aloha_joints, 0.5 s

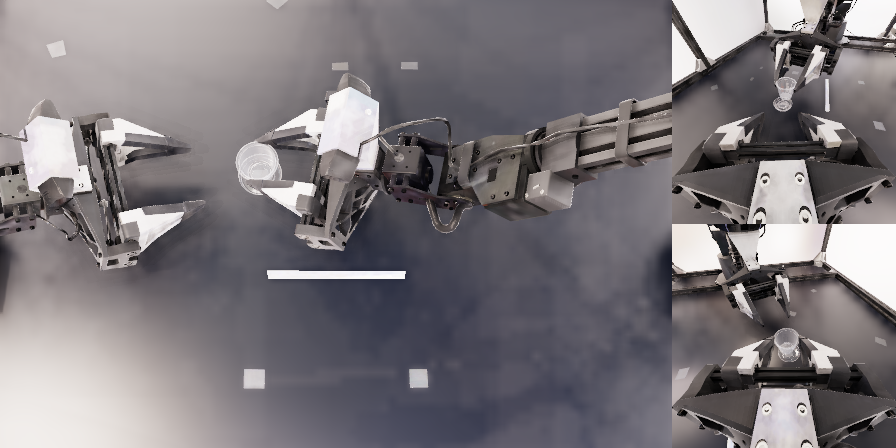R joints -11 26 30 2 -35 -2, 108 77 63, 19 92 -36, 98 -20 0, 38. L joints 17 13 77 1 -70 0, 97 156 50, 27 -90 -36, -96 -29 1, 59. Camera -161 -4 798, 27 1 -96, 0 -100 -1
[0.299, 0.227, 1.350, 0.012, -1.216, -0.007, 0.98, -0.197, 0.459, 0.524, 0.036, -0.618, -0.031, 0.64]

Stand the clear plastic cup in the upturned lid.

[0.297, 0.219, 1.359, 0.019, -1.227, -0.004, 1.00, -0.198, 0.478, 0.507, 0.035, -0.616, -0.031, 0.01]
